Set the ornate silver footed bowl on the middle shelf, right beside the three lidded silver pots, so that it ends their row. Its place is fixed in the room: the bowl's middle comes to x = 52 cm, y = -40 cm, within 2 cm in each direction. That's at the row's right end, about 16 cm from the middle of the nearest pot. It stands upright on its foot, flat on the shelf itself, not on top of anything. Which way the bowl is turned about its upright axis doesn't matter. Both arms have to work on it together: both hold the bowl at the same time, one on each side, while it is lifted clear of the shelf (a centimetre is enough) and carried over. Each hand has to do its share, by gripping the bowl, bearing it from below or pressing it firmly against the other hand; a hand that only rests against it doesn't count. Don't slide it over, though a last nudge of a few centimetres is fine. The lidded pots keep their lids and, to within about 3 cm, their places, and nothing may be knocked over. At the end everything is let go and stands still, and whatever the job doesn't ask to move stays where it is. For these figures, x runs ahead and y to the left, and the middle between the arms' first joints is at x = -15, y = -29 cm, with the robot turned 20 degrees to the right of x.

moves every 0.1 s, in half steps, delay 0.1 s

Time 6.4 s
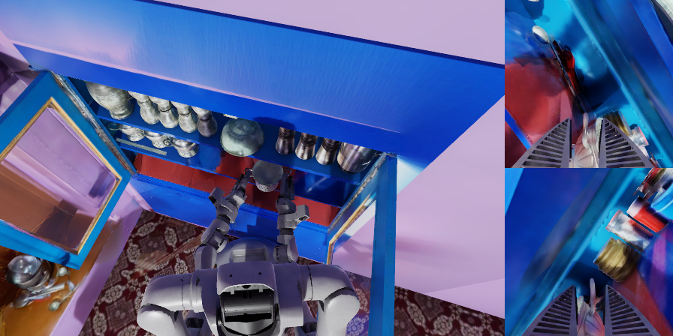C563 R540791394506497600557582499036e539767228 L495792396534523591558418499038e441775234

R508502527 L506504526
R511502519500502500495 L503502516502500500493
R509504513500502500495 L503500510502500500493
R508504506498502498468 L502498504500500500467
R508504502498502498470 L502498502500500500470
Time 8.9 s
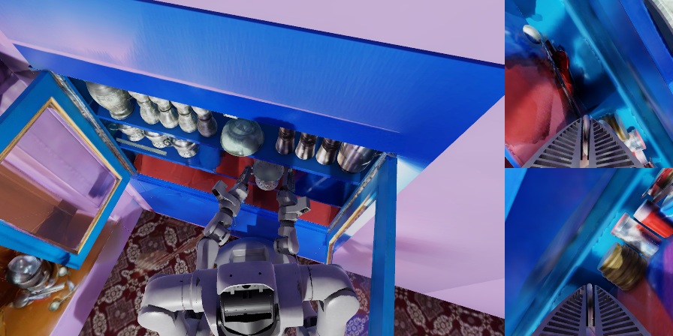C563 R541786398507497600558582498008e540770231 L496787399535523591558418498008e440777240

R454500525500492500494 L451498515502492500493
R440500534500490500494 L439500518502490500493
R458498525500494500494 L455498513500492500493
R458498527500492500494 L457496513500492500493
R444500535500490500494 L445498519500490500493
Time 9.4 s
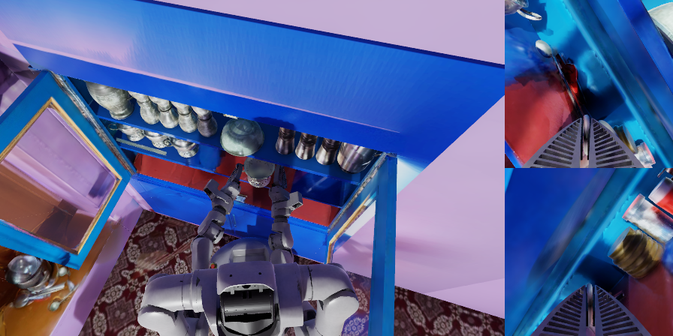C563 R529786404500497600558582502008e538772236 L485787403528523593558419502008e438777240

R442500536500490500494 L443498518502490500493
R444498539500490500494 L443498518502490500493
R441500542500488500494 L441500520500488498493
R443498541502488500494 L445498519500488498493
R443498541502488500494 L445498519500488498493e489502509
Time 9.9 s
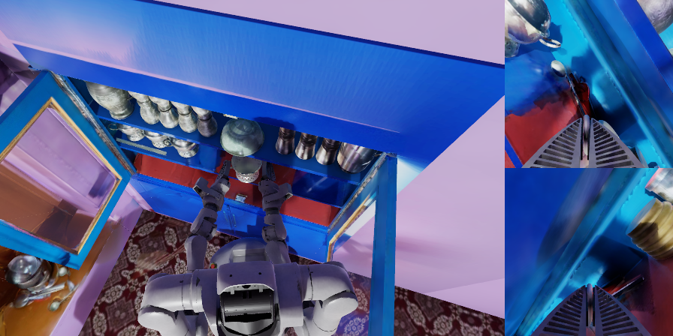C563 R514786413490497599558581508008e537774245 L470787407519523595558419508008e438778242

R441498544500488502494 L443498520502486498493e489502511
R441498544500488502494 L442496522502486500493
R441498546500486500494e503512554 L442496522500486500493
R439496548500486500494e504512558 L444496525500486500493
R441496548500486500494 L444496525502486500493
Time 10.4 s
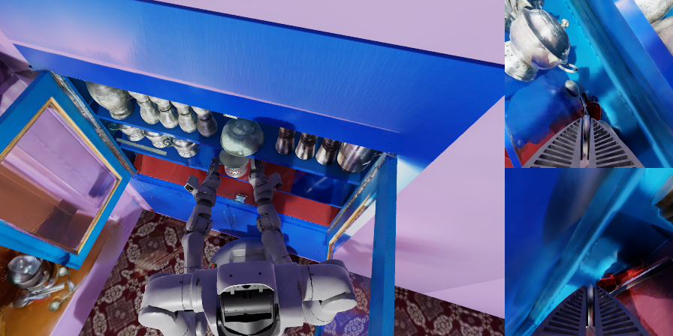C563 R499786423479497598556582514008e536777257 L456787413508523597556419515008e437778245

R441498548500486500494 L446498525502486500493
R441498548502484500494 L446498525502484500493
R445496547502486500494 L448496523502484500493e491504521
R445498547500486500494 L450498523500484500493e487504523
R447498545500486500494 L453498521502486500493
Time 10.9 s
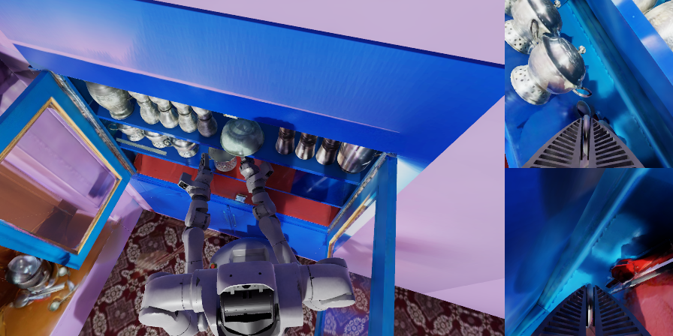C563 R485787434467497594554582521008e535777271 L443788418496523597554419522008e438779249

R460496534500490500494 L465496516502490500493
R468502528500492502494 L473502514502492500493
R472506524500492502494 L477504513502492500493
R475504522500492500494 L479504511500494500493
R485500515 L486500507e483500509
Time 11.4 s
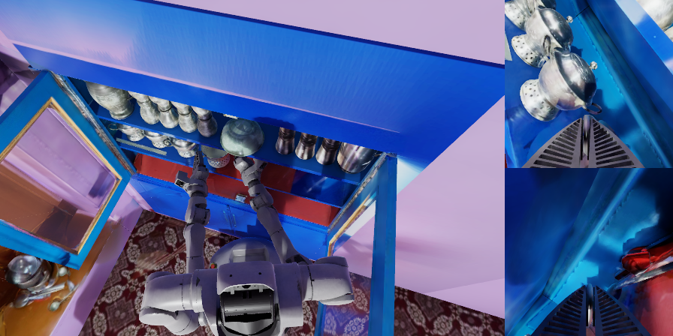C563 R477788441460497592552581525008e533776280 L436789422488523597552419526008e438780253

R489504511 L490504505502496500493e482500507
R491510509500496502494 L492508503
R491508509e509500519 L492508503
R496504508 L496504504
R500506506 L498506502
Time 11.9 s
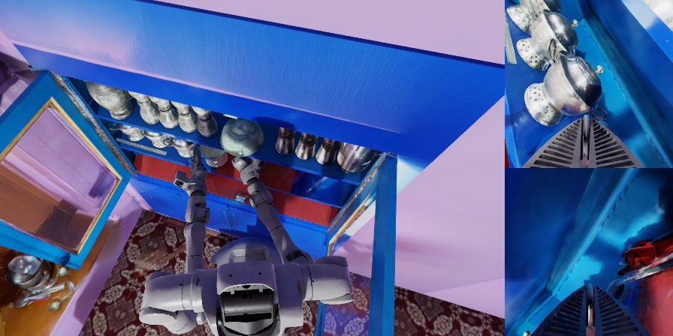C563 R474789443458497591551582526008e533775284 L434790422486523596552419526008e436780254

R500510504 L500510502
R502508504 L500506502
R502504504 L498504500
R500504502 L498504500
R500504502
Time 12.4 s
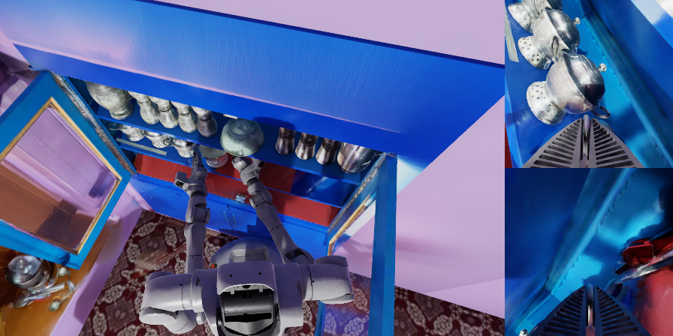C563 R475791443458497591551582527008e534775285 L435792423487523597552418526008e436780254

hold
hold
hold
hold
hold
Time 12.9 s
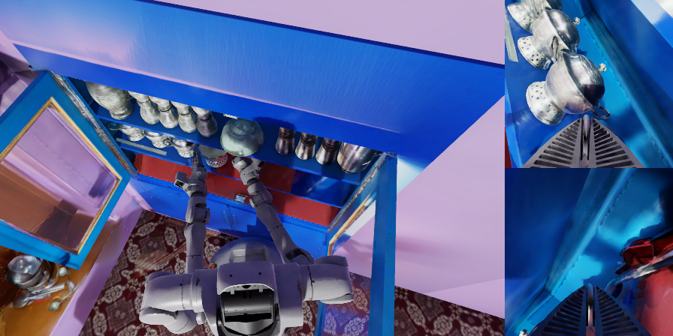C563 R475791443458497591551582527008e533775285 L434792423487522597552418526008e436780254

hold
R500502500500500500522 L500500500500498500521
R500502500500500500522 L500500500500498500521
R500500500500500500516 L500500500500500500517
L506504500498500500506
L506504500
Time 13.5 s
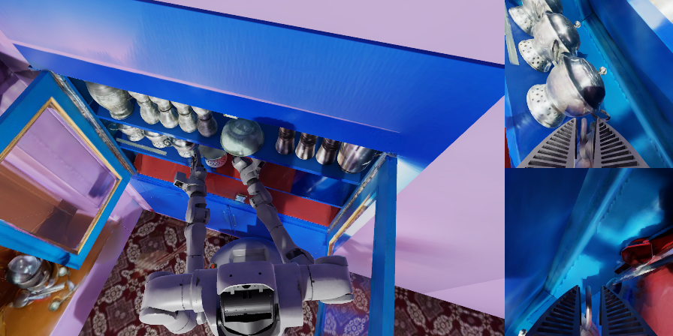C563 R475792443458497591551582526027e533775285 L433792423485522596551418526024e436780254

L504502500
hold
R507500486 L505498484
R514500471 L508494470
R523508449 L507494448
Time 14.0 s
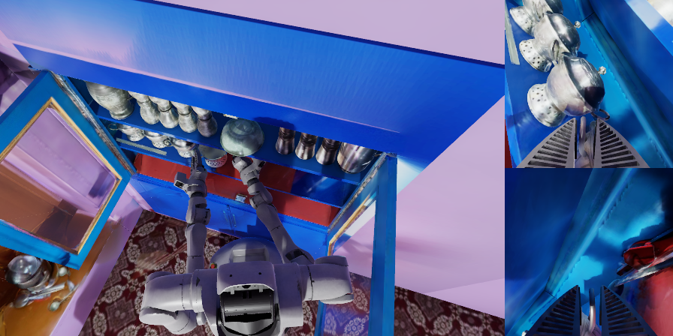C563 R476790441458496591551582527027e535776282 L434791420485522597551418526025e437779252

R524512441 L504494440
R517516451 L501498448
R515514459 L497500458
R512510463 L496502464
R510510469 L496502468
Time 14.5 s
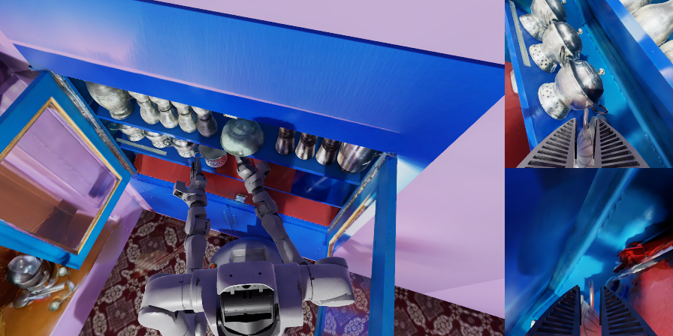C563 R481790431458496591551582527027e539778272 L435790410485522596551418526025e437778242

R508512474 L496500474
R505510478 L495498480
R505508480 L495498484
R503508484 L495498484
R503508484 L495496486
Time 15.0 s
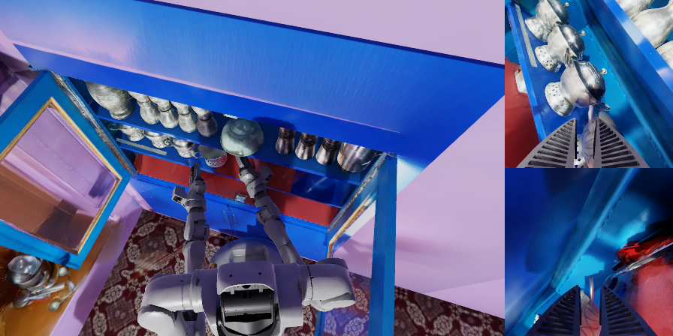C563 R483791426458496591551582527027e541779267 L434790404486523596552419527025e436776236

R503508484 L495496486
R505508484 L495496486
R503506490 L495498490
R500506496 L496498496
R498506498 L496498500
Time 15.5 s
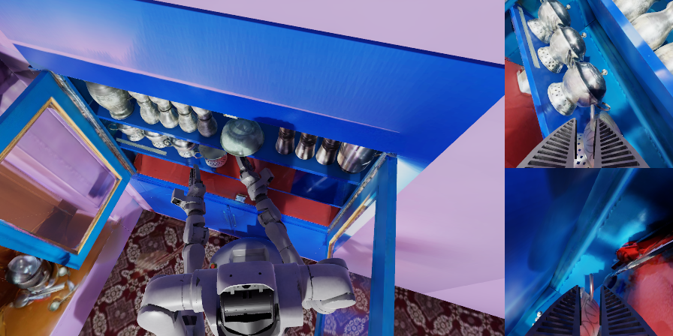C563 R484791424458496591551582527027e542779265 L434790402486523596552419527025e436775234

R498506498 L496498500
R500506498 L496498500
R500506498 L496496500
R498506498
hold
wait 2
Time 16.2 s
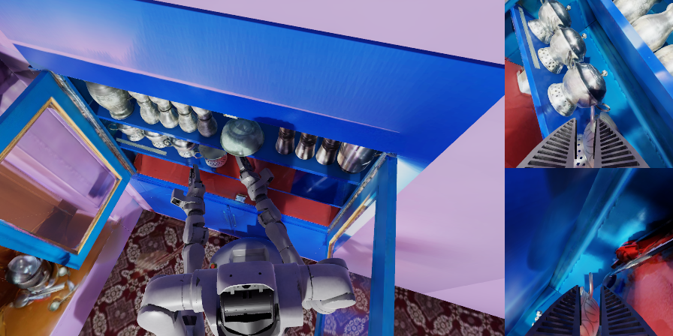C563 R484791423458496591551582527027e542779264 L434789402485522596551419527025e436775234

hold
hold
hold
hold
hold
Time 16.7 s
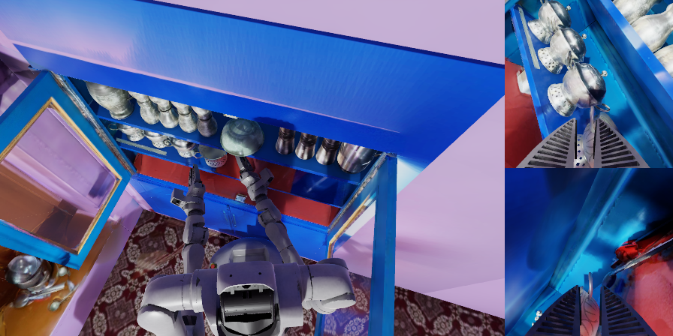C563 R484792423458496591551582527027e542779264 L434789402485522596551418527025e436775234

hold
hold
hold
hold
hold
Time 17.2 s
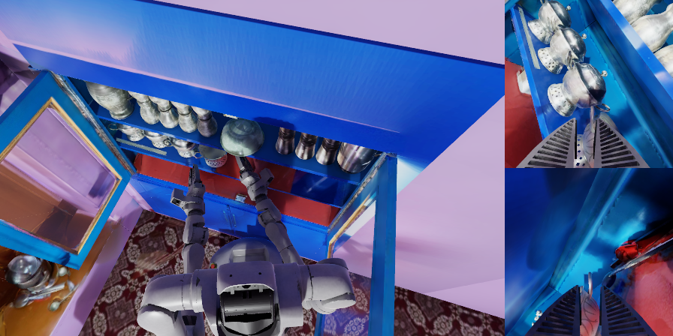C563 R484792423458496591551582527027e542779264 L434789402485522596551418527025e436775234

done
